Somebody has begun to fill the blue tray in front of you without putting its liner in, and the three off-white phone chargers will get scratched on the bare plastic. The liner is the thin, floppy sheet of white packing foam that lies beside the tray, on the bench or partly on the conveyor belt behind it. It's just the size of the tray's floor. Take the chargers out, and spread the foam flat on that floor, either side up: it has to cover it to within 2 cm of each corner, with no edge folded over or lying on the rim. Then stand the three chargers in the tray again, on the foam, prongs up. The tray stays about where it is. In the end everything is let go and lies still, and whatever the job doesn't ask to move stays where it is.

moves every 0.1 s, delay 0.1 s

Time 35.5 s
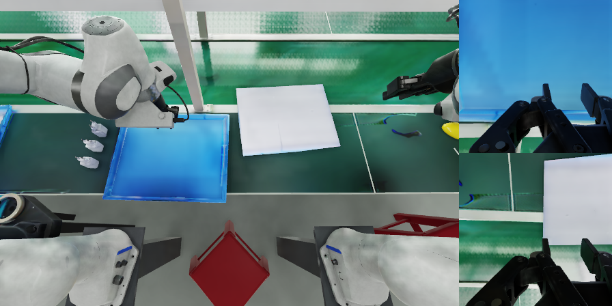C569 R605609333499595531400500496040e595518198 L447647331500600498400500500040e411511245

R500574547486498499500 L596509500502496500500
R500575548486499499500 L595516510501496500500
R500576548486499499500 L594522520501495500500
R499578547486499500500 L584535539500495500500
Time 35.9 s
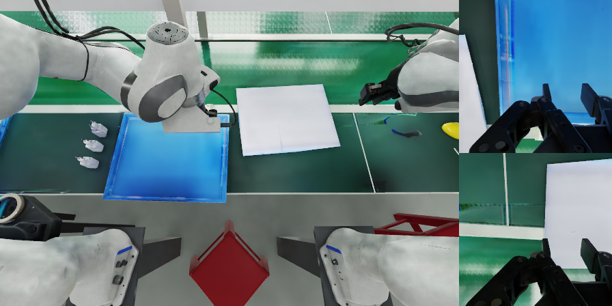C569 R605629343500598517400501494040e596510227 L475648329500600500400500498040e415514255

R498579546487499500500 L576546555499495500500
R498580542488499500500 L566554566499495500500
R498581538490499500500 L560558571499496501500
R498572529493499501500 L551553563499497501500
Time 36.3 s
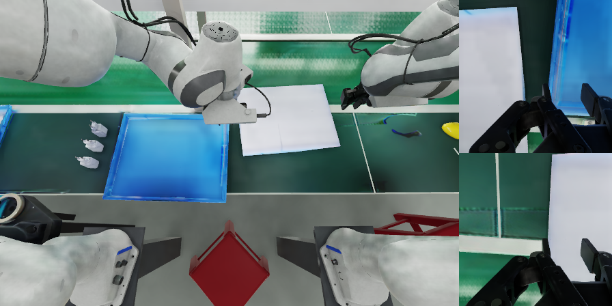C569 R605651352501600504400501494040e596513256 L496656341501600500400501496040e422525275

R498563522496499501500 L544545554500497502500
R498541515 L530531537501498502500
R499522511 L518518524503498502500
R498507508 L509509514503499503500
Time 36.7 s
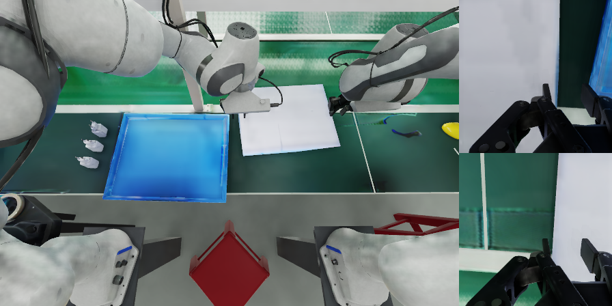C569 R605668357501600499400501493040e596521275 L508667354502600497400502494040e430540289

R498500506 L501505513504498503500
R498499505 L499504509504499503500
R498500503 L500505507503499503500
R498500502 L500505504502499502500
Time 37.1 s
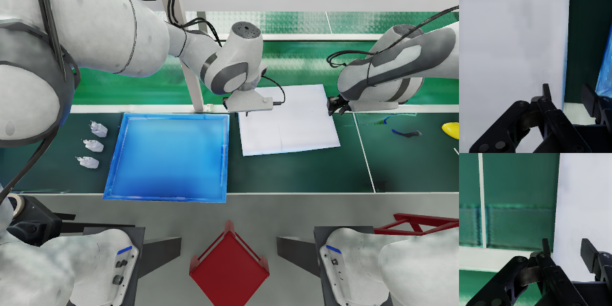C569 R605669358501600499400500493040e596522276 L509668356501600498400501493040e431542290

L501504502
L501503501
hold
hold
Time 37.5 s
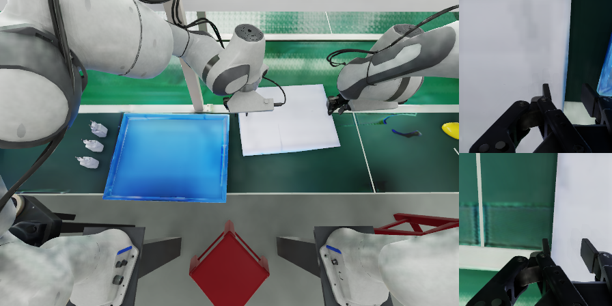C569 R604669359500600499400500492040e596522276 L509669357500600499400500493040e432543291

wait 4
R501504500 L499502499
R500506500 L499505499
R500508500 L499507499
R500509500 L499510499
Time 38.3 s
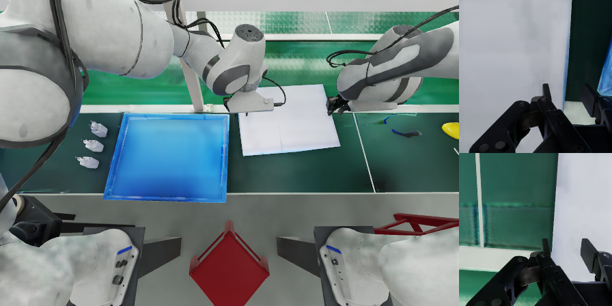C569 R604670359500600500400500493040e596523277 L509670357500600499400500493040e433543291

R500510500 L500511500
R500509500 L501510500
R500509501 L502510501
R500509501 L503510502
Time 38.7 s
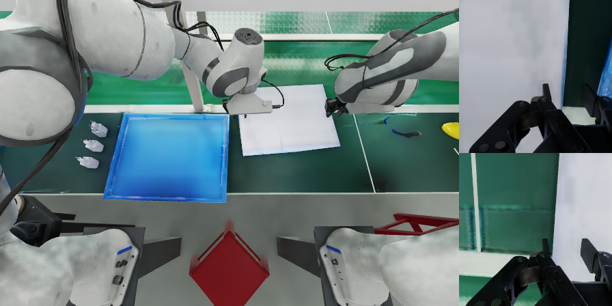C569 R604673358500600499400500493040e596524279 L508672356499600498400498493040e433544291

R500507501 L503509502
R500508501 L504510503
R500508501 L504510503
R500506501 L504508503
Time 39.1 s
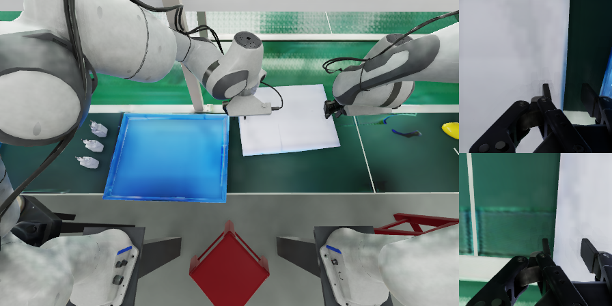C569 R604675358500600499400500493040e596525281 L508675356498600498400498493040e433545292

R500507501 L504509503
R500507502 L504509503
R500505502 L504508503
R500507501 L505508502
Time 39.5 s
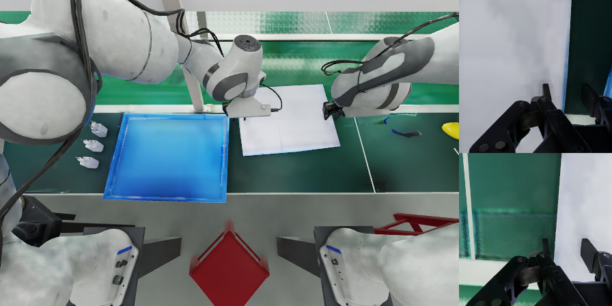C569 R604677358500600499400500493040e596526282 L508677356498600498400498493040e434546293

R500508501 L505509502
R500511501 L505511502
R500513501 L504513502
R500500500 L500500500500500500500
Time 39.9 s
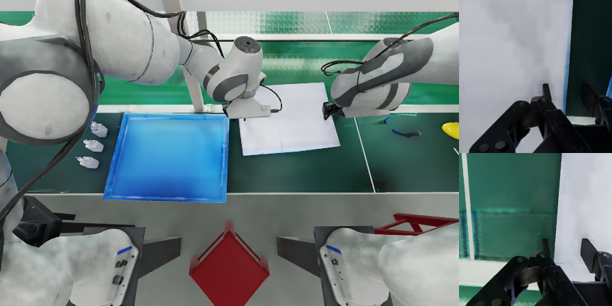C569 R604678359500600500400500492040e596526282 L508678356498600498400498493040e434547293

hold
hold
hold
R500500499500500500460 L500501499500500500460
R500500499500500500460 L500501499500500500460
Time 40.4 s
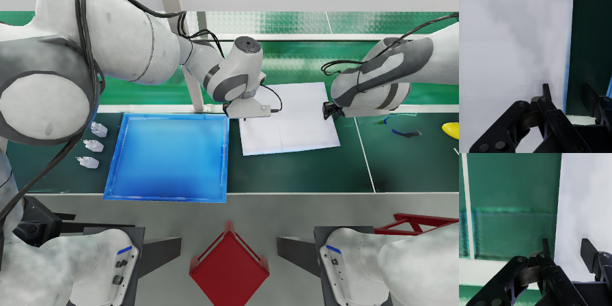C569 R604677359500600500400500492037e596526282 L508678357498600499400498493038e434547293

R501501499500500500464 L499501499500500500462
R503502497499500500473 L498502498500500500472
R502503497499500500483 L497502498499500500481
R500503497499500500492 L498502498499500500490
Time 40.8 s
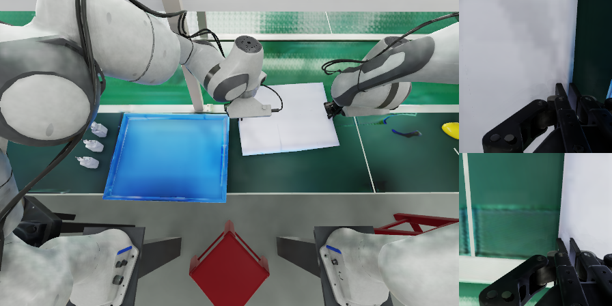C569 R604677359499600500400499493009e596526282 L508677357498600499400498493009e434547293

R499502497499500500492 L498502498499500500492
R499502497499500500492 L498502498499500500492
R499502497 L498502498499500500492
R500502497 L499502498
R500502497 L499502498
R500502497 L499502498
R500502497 L499501498
R500502497 L499501498
R500502497 L499501498
R500502497 L499501498
R500502497 L499501498
R500502497 L499501498
R500502497 L499501498
R500502497 L499501498
R500502497 L499501498
R497485496 L500485497
R494469495 L501468497500501500492
R491446491 L500446494
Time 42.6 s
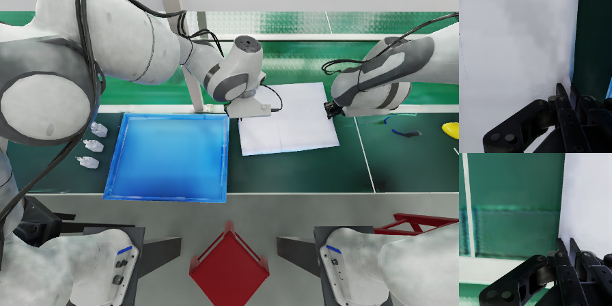C569 R604677359499600500400499492009e596526281 L508677356498600498400498492009e434546292

R490425488500501499492 L500425493502502499492
R482418473500503499492 L493418481503503498492
R476420456501504498492 L483420468503504498492
R469441437501505498492 L469442452502505499492
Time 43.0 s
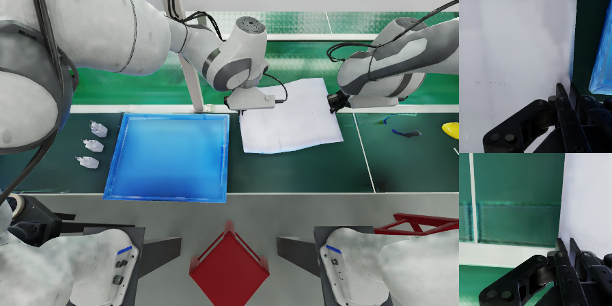C569 R600663357498600498400498492009e595519271 L508662355499600498400499492009e431539287

R466459424501505498492 L458461442502506499492
R463475417501506498492 L453477437502507500492
R463483416502506498492 L453485436503507499492
R462485418502506498492 L453487438504506498492
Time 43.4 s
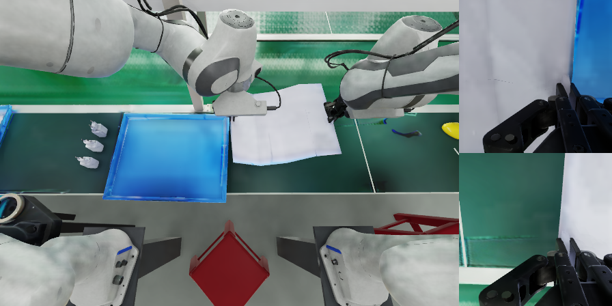C569 R588653338498600497400498496009e594512251 L498653339498600496400498497009e424525274

R462486421504506498492 L453487440505506498492
R455486431504506498492 L446486449506506498492
R448487439505506498492 L439485456506505498492
R438488458505505499492 L430485471507504498492
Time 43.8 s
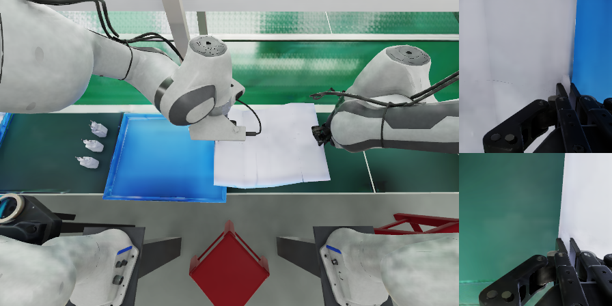C569 R575653316500600495400500500009e593510234 L485653321498600494400498501009e419516260

R433489473504504500492 L424486483507503498492
R430490488503503500492 L421486495507502499492
R428492497502503500492 L421487503507502499492
R424494503502503500492 L422487507507502499492
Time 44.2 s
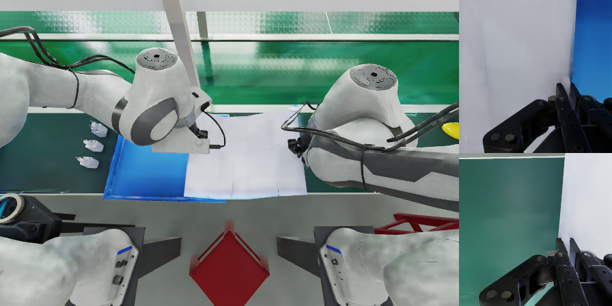C569 R554651307500600498400500502009e592510227 L462653314499600493400499503009e413511244

R421497505 L424488508507502499492
R419500506 L425489508507502499492
R419501507 L426489509507502499492
R419501508 L427489509507501499492
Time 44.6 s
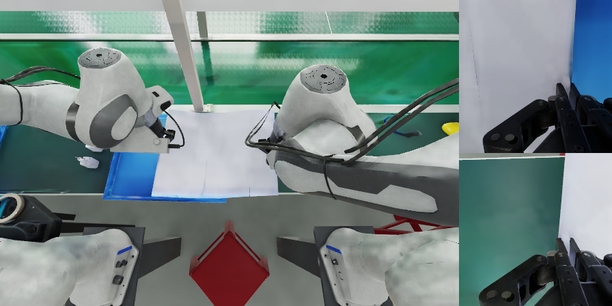C569 R532649307500600500400500503009e586510233 L438652315499600494400499503009e409510235

R420501509 L426489510507501499492
R420503509 L426492510506502500492
R421504509 L425494510506502501492
R429520509 L431511511506503502492
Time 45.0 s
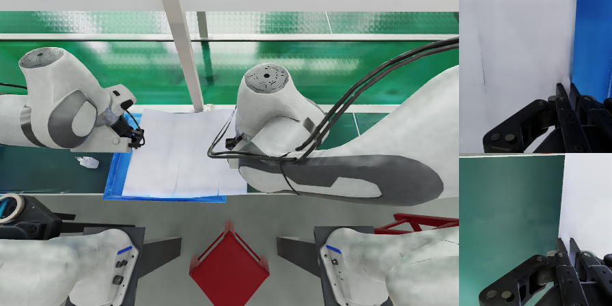C569 R508650307498600500400498503009e579512246 L416652315502600495400502502009e405510231

R437534509 L439526511506503502492
R458545508499501498492 L459538510505503503492
R473549509 L475545511503503503492
R486541510 L489539513503503502492
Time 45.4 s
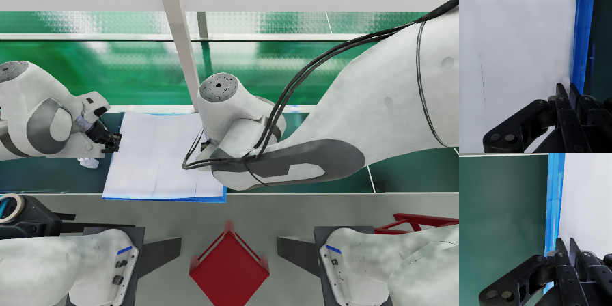C569 R492659307500600498400500503009e570519261 L398659314502600497400502502009e402510236

R492530511 L496531514503503502492
R494517511503501499492 L498520515503503501492
R494507511504502500492 L498511516503503501492
R494500511504502500492 L498504517503503501492
